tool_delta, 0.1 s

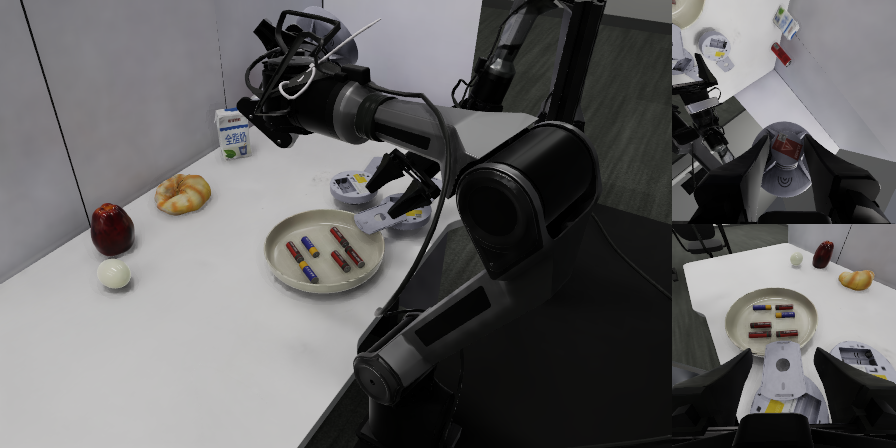R 82 571 829, -76 55 -34, -41 0 91, 76. L -35 276 725, 4 21 98, -74 -65 17, 42. Camera 651, 0 60 80, 100 1 0

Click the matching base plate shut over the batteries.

R500500500500500500499 L497499500500499499478
